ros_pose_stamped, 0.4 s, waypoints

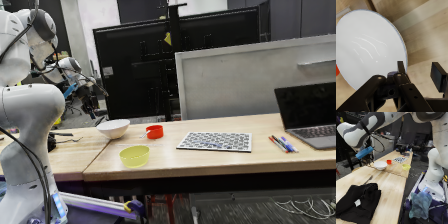R 562 225 119, -12 -44 -89, 21 86 -46, 40. Camera -376 -596 375, 90 37 -23, 36 -93 -11
pose: {position: {x: 0.5622, y: 0.2246, z: 0.1192}, orientation: {x: -0.116, y: -0.965, z: 0.234, w: 0.033}}
gripper: {position: 0.0398}

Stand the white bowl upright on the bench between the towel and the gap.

pose: {position: {x: 0.5756, y: 0.2186, z: 0.1246}, orientation: {x: -0.118, y: -0.962, z: 0.243, w: 0.037}}
gripper: {position: 0.0400}
